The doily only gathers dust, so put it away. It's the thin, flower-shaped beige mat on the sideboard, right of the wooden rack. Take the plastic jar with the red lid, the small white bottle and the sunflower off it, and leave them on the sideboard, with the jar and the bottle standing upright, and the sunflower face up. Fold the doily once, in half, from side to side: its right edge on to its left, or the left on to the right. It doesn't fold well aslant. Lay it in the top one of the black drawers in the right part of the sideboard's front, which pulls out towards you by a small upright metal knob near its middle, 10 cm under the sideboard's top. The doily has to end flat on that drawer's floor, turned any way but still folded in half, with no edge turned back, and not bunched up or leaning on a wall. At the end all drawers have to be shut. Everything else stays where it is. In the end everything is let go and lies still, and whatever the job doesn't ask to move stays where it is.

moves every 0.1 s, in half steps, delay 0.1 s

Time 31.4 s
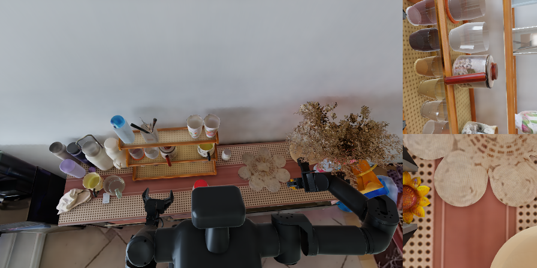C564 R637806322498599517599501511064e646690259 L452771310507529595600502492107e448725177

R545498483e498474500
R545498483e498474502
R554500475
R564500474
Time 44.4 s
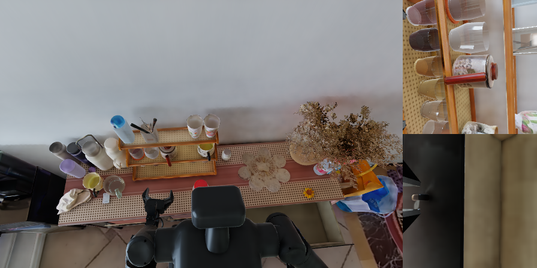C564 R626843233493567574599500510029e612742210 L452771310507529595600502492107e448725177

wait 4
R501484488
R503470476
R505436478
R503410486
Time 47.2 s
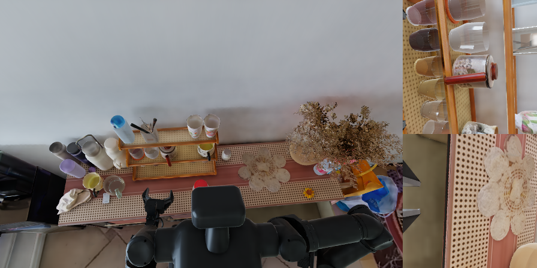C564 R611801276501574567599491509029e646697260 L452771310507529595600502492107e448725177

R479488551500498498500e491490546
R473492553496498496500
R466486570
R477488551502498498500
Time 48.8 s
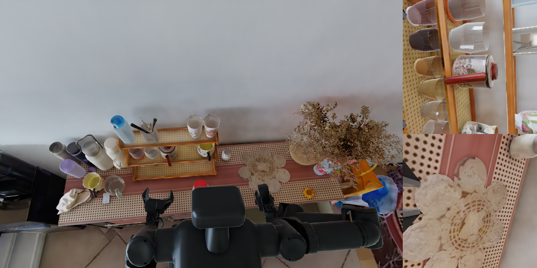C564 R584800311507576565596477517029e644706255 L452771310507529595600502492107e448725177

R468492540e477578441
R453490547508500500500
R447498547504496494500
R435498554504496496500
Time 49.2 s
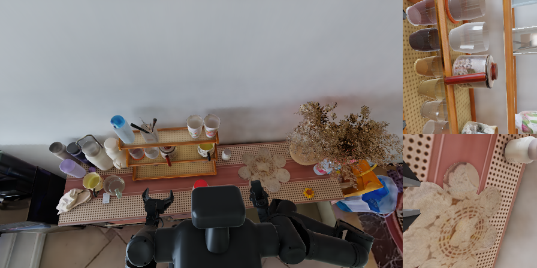C564 R576801317509575566594472519029e639723242 L452771310507529595600502492107e448725177

R457494544506498498500
R462496538506498498500
R464502532502498494500
R460500534
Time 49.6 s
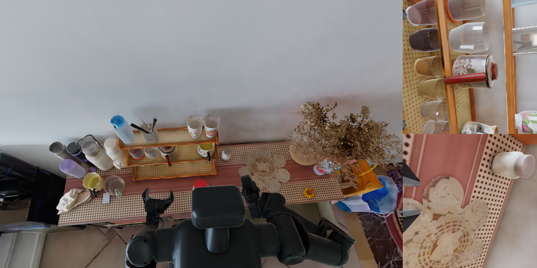C564 R567801324510573567593469520029e631738244 L452771310507529595600502492107e448725177

R468500530502498498500
R477500523
R485500515
R487500513502500498500
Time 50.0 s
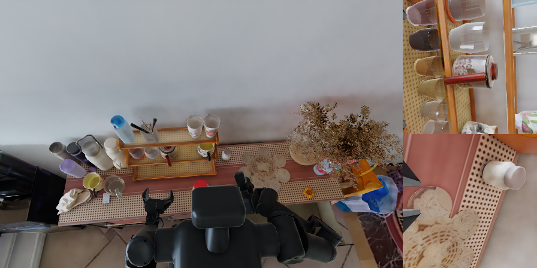C564 R562801327510573568592468521029e626745247 L452771310507529595600502492107e448725177

R489500511
R487500511502498498500
R489500511
R489500511
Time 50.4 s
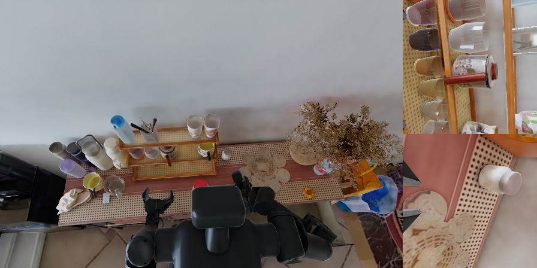C564 R559802329510572568592467522029e623748248 L452771310507529595600502492107e448725177

R489500513e478520501
R494500508e484514499
R500500506
R504500502
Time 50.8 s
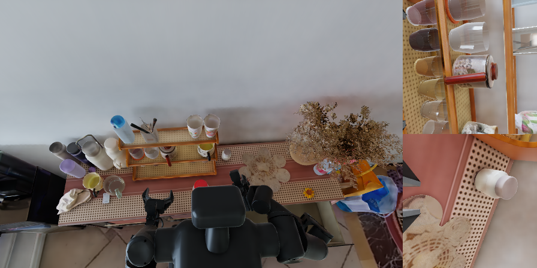C564 R558802330509572569592467522029e620750249 L452771310507529595600502492107e448725177

R504500502
R504500502
R504500502
R504500502
hold
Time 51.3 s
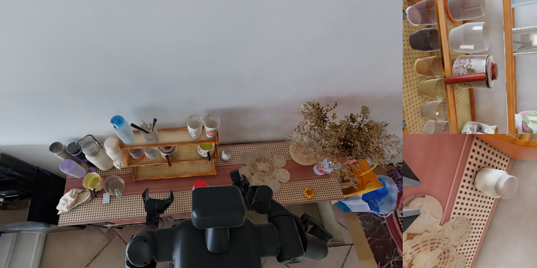C564 R558802331510572569592467522029e620750249 L452771310507529595600502492107e448725177

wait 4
R501508510
R501518522
R500524530500502498500
R498522528
R497520524
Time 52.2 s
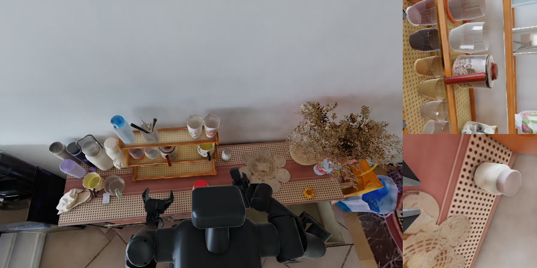C564 R559806336511572568592466521029e619751251 L452771310507529595600502492107e448725177

R499514518
R497512514
R497512510
R496512508
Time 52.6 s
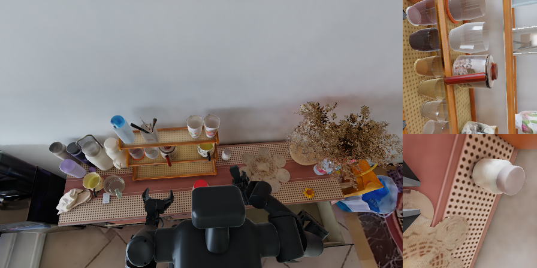C564 R559809339511572569591465521029e618752253 L452771310507529595600502492107e448725177

R496510506
R496512506
R496512506
R496508504
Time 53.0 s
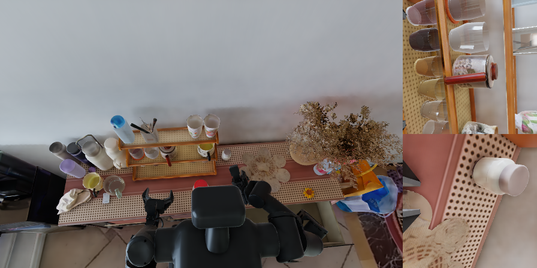C564 R560811340511572569591465521029e617753253 L452771310507529595600502492107e448725177

R496504502500502502470
R496502498500502500470
R496502498500500500482
R494502498500498502492
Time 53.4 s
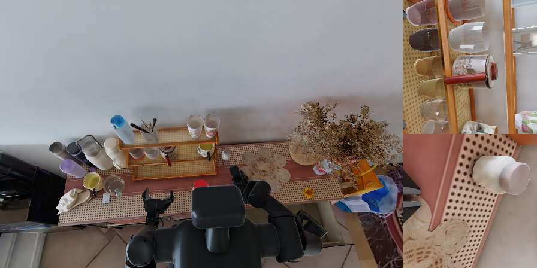C564 R560812340512572569592465520009e617753253 L452771310507529595600502492107e448725177

R496500498500500502492
R500500498500500500492
hold
hold
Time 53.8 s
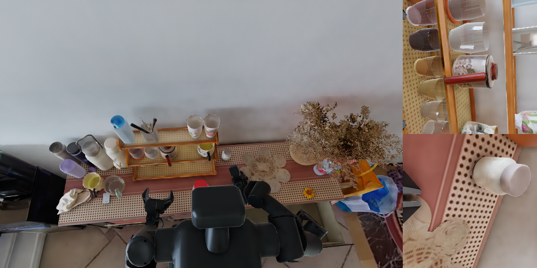C564 R559812340511572569592466520009e617753253 L452771310507529595600502492107e448725177

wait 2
R496484500497500512492
R492468500495500524492
R496452504494502530491
R496448504492502534491
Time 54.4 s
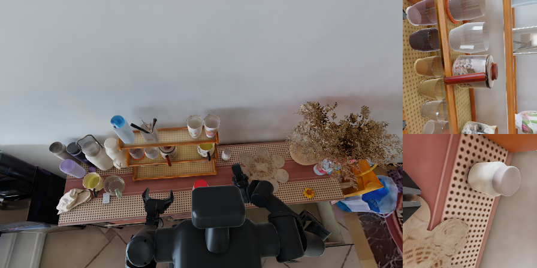C564 R557807339500576565596481522009e620750252 L452771310507529595600502492107e448725177

R498448506494502536492
R502450506494502536492
R506454502492500534492
R510454503494502534492
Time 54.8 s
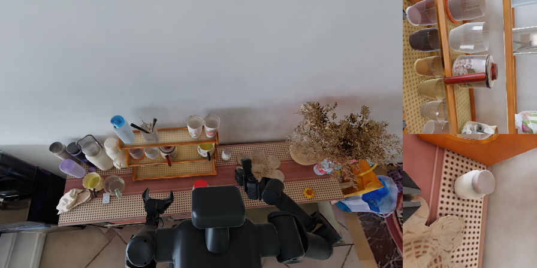C564 R555798339481577561597506522009e626745250 L452771310507529595600502492107e448725177

R512456503494502534491
R514460499492502534491
R520462499492504534492e518470469
R522466497492504534492e514474465
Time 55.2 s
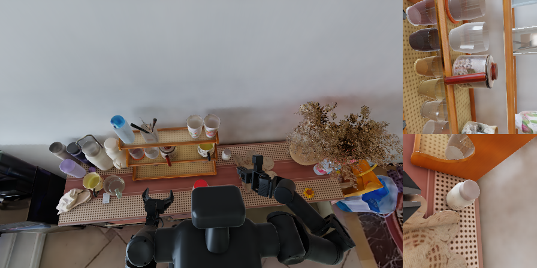C564 R556787339458571557591537521009e632736245 L452771310507529595600502492107e448725177

R526472496492504534492
R528474494492504534492
R531478490492504534492
R533480488492506536491
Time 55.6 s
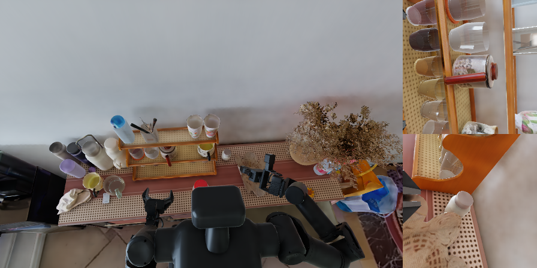C564 R559780338441560553578560518009e634732238 L452771310507529595600502492107e448725177

R539486484490506535492
R543488482492506534492
R551492481492506534492
R555496479492506536492
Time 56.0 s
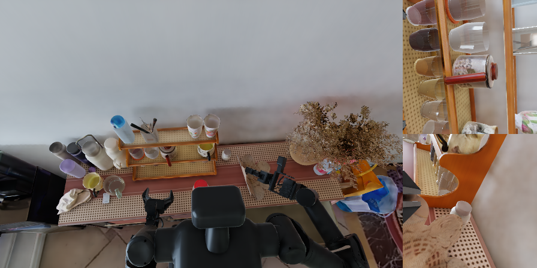C564 R566776334427545552559580512009e634729231 L452771310507529595600502492107e448725177

R561500478492506536492
R564502476490506535492
R568504472490508533492
R570508468492508534492
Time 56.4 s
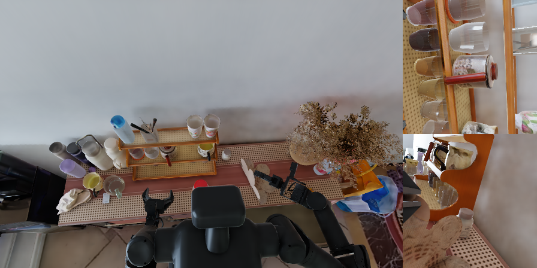C564 R577775328419527552535593506009e633728226 L452771310507529595600502492107e448725177

R568514464494508532492
R566520464494506530492
R541514478495504518492
R541522480495504516492
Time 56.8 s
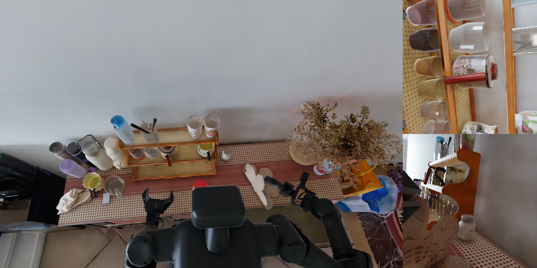C564 R588777322417512554516599503009e633727225 L452771310507529595600502492107e448725177

R552522473496504526492
R539524482495504518492
R537526490495502516492
R547530487497502522492
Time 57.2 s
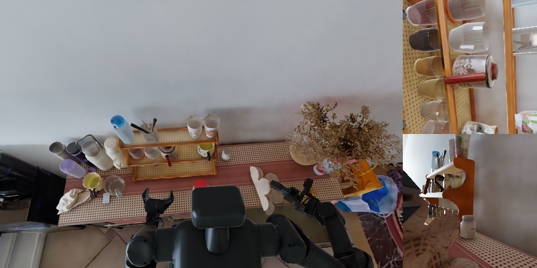C564 R597780317417499555500600501009e633729228 L452771310507529595600502492107e448725177

R551544489497502516492
R544546497498502508492
R540544506
R536542508
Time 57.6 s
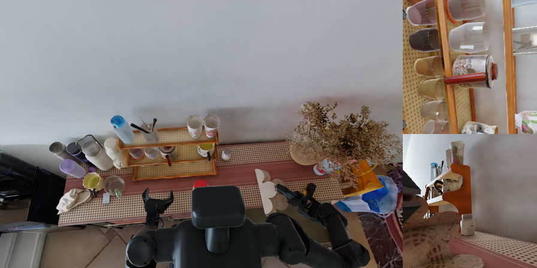C564 R606789315417494556491600499009e634732235 L452771310507529595600502492107e448725177

R522526509
R518522509500500498492
R520522505502500496492
R520522507
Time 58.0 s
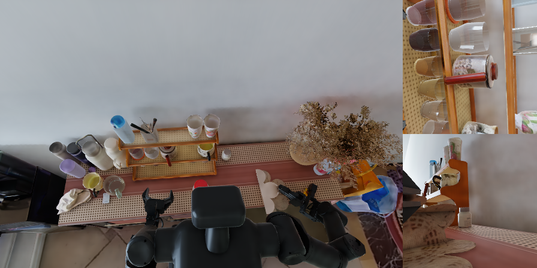C564 R610794316417494556492600499009e633735240 L452771310507529595600502492107e448725177

R516518507500502496492
R514514505
R512512503
R510512503500500498492
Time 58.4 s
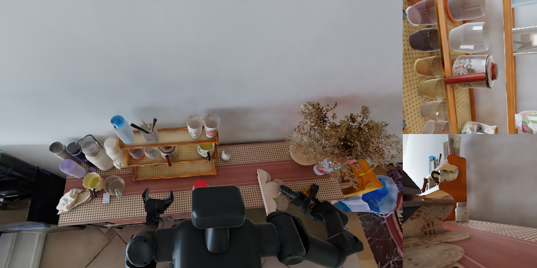C564 R613798316417496556494600499009e632736244 L452771310507529595600502492107e448725177

R510512505
R510512505500500496492
R508510504
R504506502
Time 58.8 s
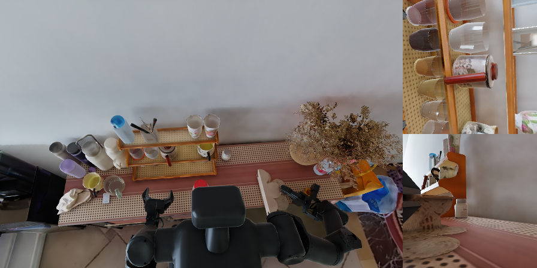C564 R615800317417497556496600499009e632737246 L452771310507529595600502492107e448725177

hold
hold
hold
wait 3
R500500500500500500517
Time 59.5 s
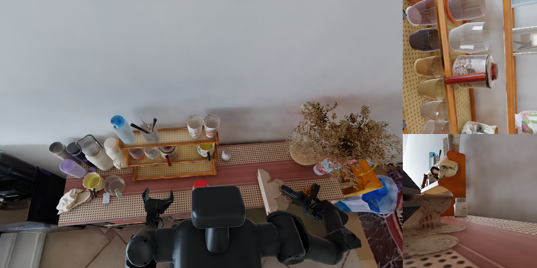C564 R615800317417498556497600499009e632738247 L452771310507529595600502492107e448725177

R500500500500500500517
R500500500500500500513
hold
hold
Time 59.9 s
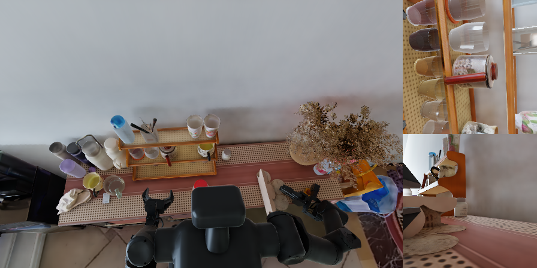C564 R615800317417498556497600499024e632738247 L452771310507529595600502492107e448725177

hold
hold
hold
hold
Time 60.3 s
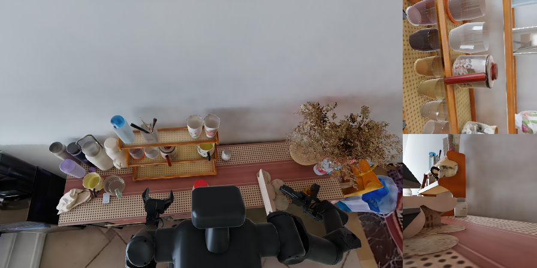C564 R615800317417498556497600499024e632737246 L452771310507529595600502492107e448725177

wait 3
R513498485503500490500
R526494471503500478500
R533492450497506478500
R530492434495512482500
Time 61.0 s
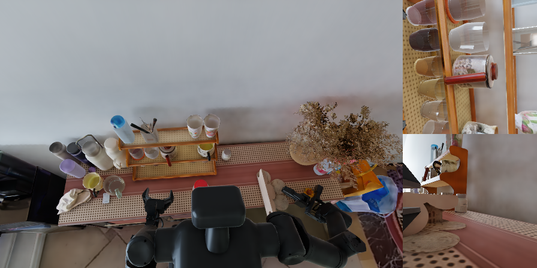C564 R619799313419506558508600501024e634733239 L452771310507529595600502492107e448725177

R524496429493512484500
R512498427488518495500
R502500424488526505500
R500502436490522505500
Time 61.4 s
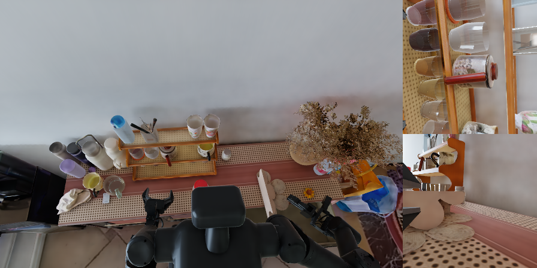C564 R622799301426513566513599495024e634725226 L452771310507529595600502492107e448725177

R498500438488524507500
R496498436487530509500
R495502446490520507500
R488502457491520512500
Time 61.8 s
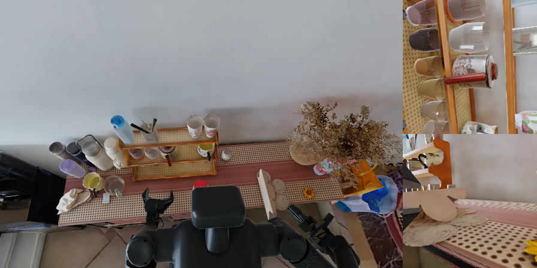C564 R622800287440516578505599484024e627722210 L452771310507529595600502492107e448725177

R480500465491528518500
R468506458487532523500
R466504470489530523500
R461504480491528525500e443510453
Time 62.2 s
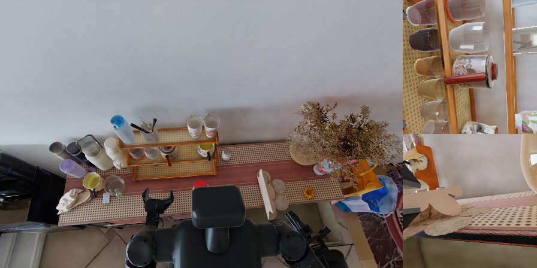C564 R617800282455515588487597477024e619722200 L452771310507529595600502492107e448725177

R457506483493528526500e440512458
R474502493497518516500
R476502495495512514500
R476502497495514516500
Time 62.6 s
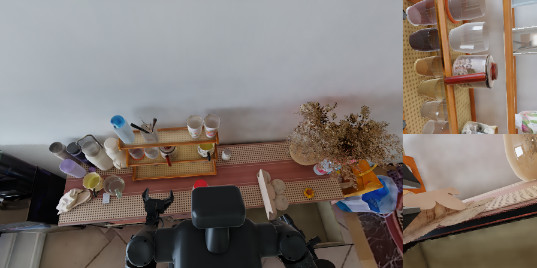C564 R611801280467514593471593476024e610723194 L452771310507529595600502492107e448725177

R472504492495516516500
R480502495497512510500
R484500495498508508500
R486500497498508508500
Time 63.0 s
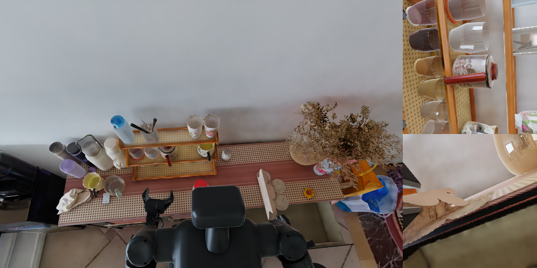C564 R607802279474514596462589477024e606724191 L452771310507529595600502492107e448725177

R486502495497508510500
R484502495497510510500
R484502497497510510500
R490500497498504506500e500492496
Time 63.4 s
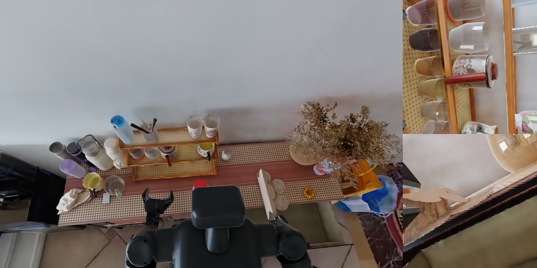C564 R605803278479514597455586478024e603724189 L452771310507529595600502492107e448725177

R496498498e510490501
hold
hold
hold
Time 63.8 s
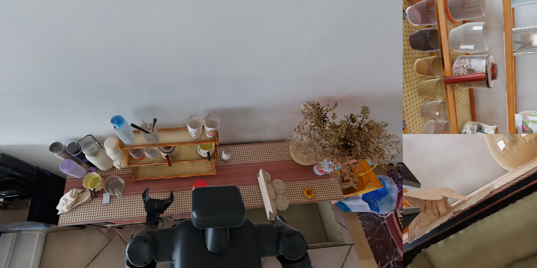C564 R604803278480514597453585478024e603723189 L452771310507529595600502492107e448725177

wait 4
R499504514500502502500
R500510528500502504500
R498512540500500506500
R497514544500500506500
R497510544500500506500
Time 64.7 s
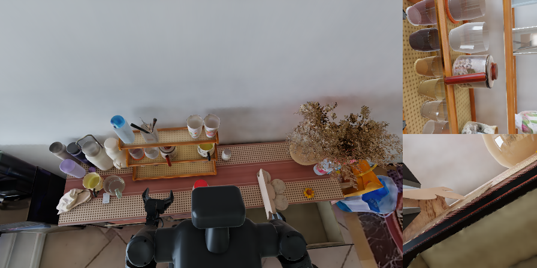C564 R604804283480514597450584477024e603726191 L452771310507529595600502492107e448725177

R496506542
R498504526
R497500522502500502500
R497502522500500504500
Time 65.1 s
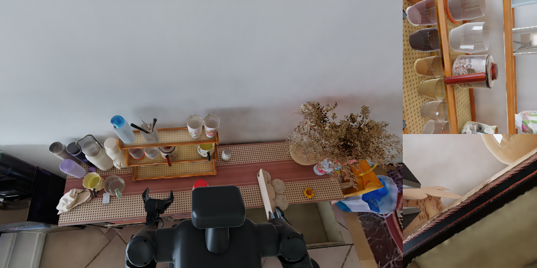C564 R603806290480514597448582477024e604729193 L452771310507529595600502492107e448725177

R497502522e510504509
R497500516
R495500514
R497500516
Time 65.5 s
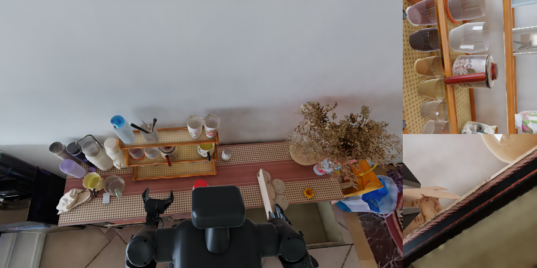C564 R603806293480514597447582477024e605730195 L452771310507529595600502492107e448725177

R497500518500502502500
R497500518
R497500512
R498498506500500502475
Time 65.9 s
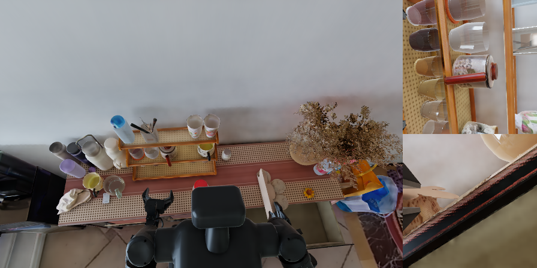C564 R602806296480514597446581477024e605731195 L452771310507529595600502492107e448725177

R498500502500500502475
R498500500500500500486
R498502498500498500490
R500502498500498500490
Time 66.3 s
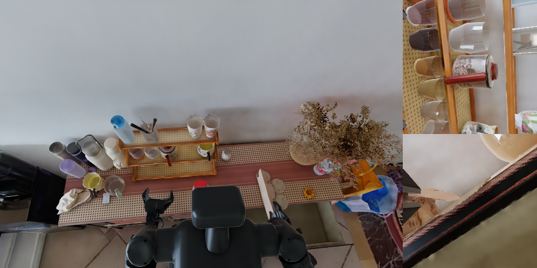C564 R602806297480514597445581477011e605731196 L452771310507529595600502492107e448725177

R500502500500500498490
hold
hold
hold
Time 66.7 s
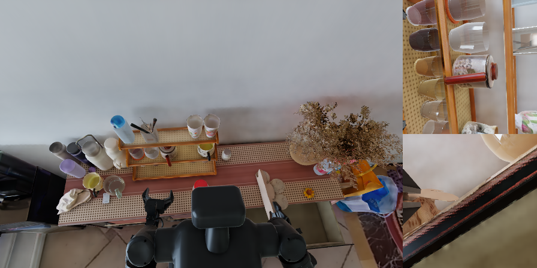C564 R602806297480514597446581477011e605732196 L452771310507529595600502492107e448725177

hold
R514498501503498490490
R526496504503496480490
R540494506506498472490
R542492506508496468490
